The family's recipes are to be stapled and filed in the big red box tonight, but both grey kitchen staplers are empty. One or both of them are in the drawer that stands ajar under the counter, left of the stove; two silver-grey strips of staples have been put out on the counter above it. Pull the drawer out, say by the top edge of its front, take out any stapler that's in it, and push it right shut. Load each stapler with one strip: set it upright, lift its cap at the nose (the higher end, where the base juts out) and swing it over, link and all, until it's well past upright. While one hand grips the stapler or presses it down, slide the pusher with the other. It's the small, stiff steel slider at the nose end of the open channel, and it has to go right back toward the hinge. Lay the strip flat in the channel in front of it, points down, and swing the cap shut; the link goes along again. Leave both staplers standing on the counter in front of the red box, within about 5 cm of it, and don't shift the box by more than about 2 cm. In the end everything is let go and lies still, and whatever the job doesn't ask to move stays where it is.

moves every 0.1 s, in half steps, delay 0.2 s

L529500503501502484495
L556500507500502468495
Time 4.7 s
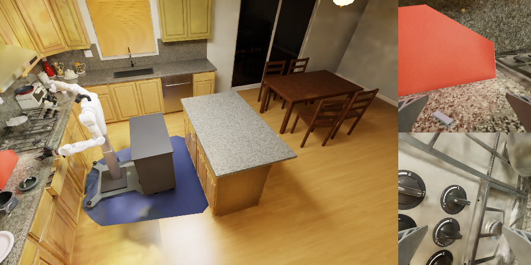C539 R025824771452580464433440457085e137767775 L115835571401510488489510599085e228849645

L568492505494502465492
L565496506497504463494
L558498502494508465492
L552500500494512467495
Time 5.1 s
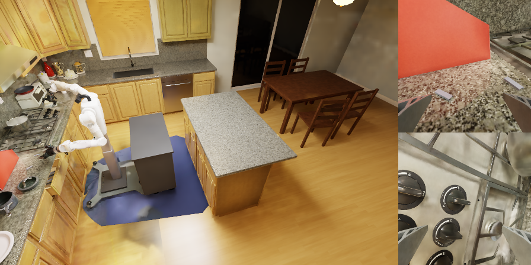C539 R025824771452580464433440457085e137767775 L125836573406531490493510599077e235848637

L544506499493516468494
L537506495493518470500
L532514493493520470495
L526516491492524472500e541430404
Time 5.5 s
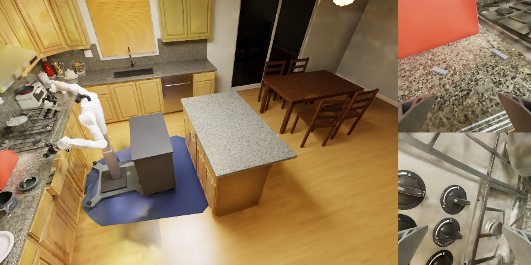C539 R025824771452580464433440457085e137767775 L136836574416555499508514599068e246840618

L523516493492526472500e540420408
L526520491488524471500
L525518495488524473494
L522518497488526473494e516418436
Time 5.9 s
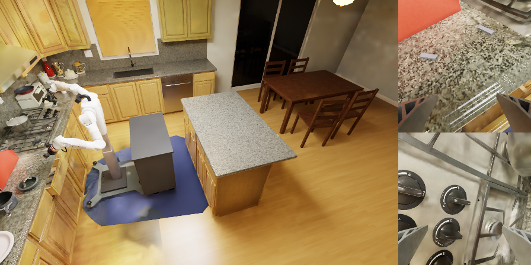C539 R025824771452580464433440457085e137767775 L141839572429570508528517594065e252826600

L523518495487524475494e517412440
L526520491485524474500
L523520493484524476495
L521520494482524477500
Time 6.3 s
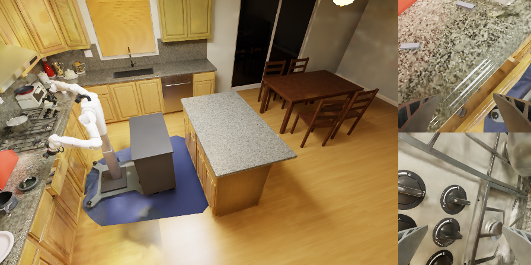C539 R025824771452580464433440457085e137767775 L146842572445583513548519586057e254811588

L521524494481526479500e500428468
L518526495481526481500e499426470
L517530493481526481500
L513530494480528483500
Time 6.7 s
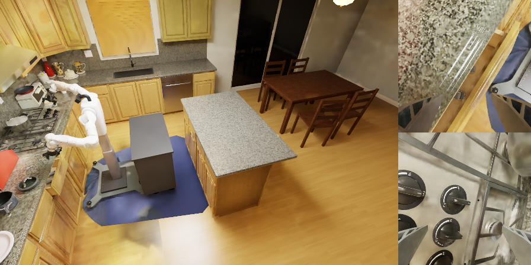C539 R025824771452580464433440457085e137767775 L149846571458590511564521574053e253800583

L511536493480528485494
L508538494479528487494
L508538496482526490500
L507532498483522493500
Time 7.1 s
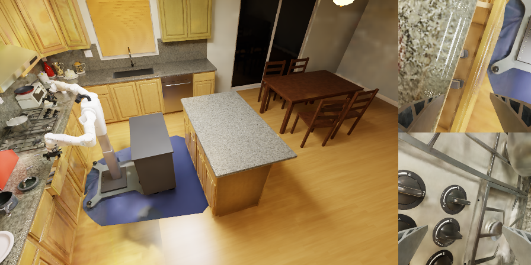C539 R025824771452580464433440457085e137767775 L151852569469595504580523556049e251792579

L504526499487518494500e497478495
L501516503492510498500e499480496
L503512499494508498500
L503512499492510498500
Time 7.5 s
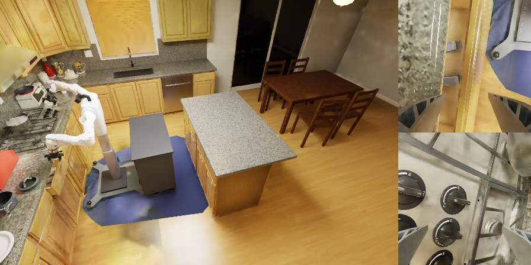C539 R025824771452580464433440457085e137767775 L152858569474597497588525541048e250788578

L501514498492512498500
L502516501492512498500
L504516499490510497500
L504512501494508498500
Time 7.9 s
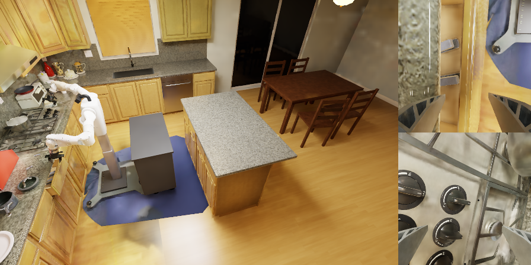C539 R025824771452580464433440457085e137767775 L152860568475597495591526534048e250787578

L501508503
hold
hold
hold
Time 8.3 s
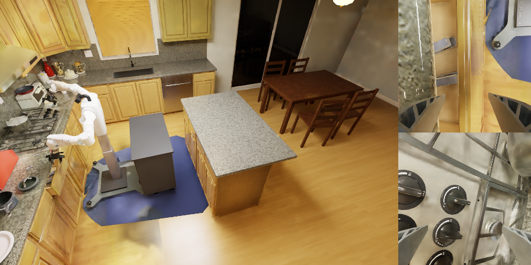C539 R025824771452580464433440457085e137767775 L152862568475597492592526529048e247784577

hold
L489526496504500487500
L479552493508500473500
L481560486506500468500
L488562486505500470500
L495558490503500478500
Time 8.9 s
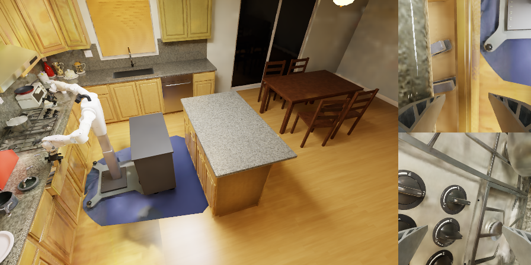C539 R025824771452580464433440457085e137767775 L149870568489599498595511530048e234774574

L495552490500500487500
L488526490499500497467
L484502491497500503468
L489492496499500504481
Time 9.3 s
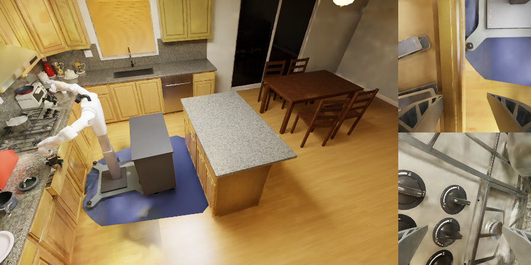C539 R025824771452580464433440457085e137767775 L150880568502600501595498530038e218768573

L498494499500500500495
L498496499500500500495
L498496499500500500495
L517496505500500500505
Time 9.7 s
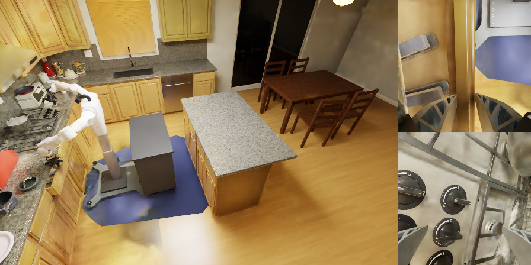C539 R025824771452580464433440457085e137767775 L149880567501600500595500530018e219768573

L536496512
L557496518
L565496521
L555496518
L553496519
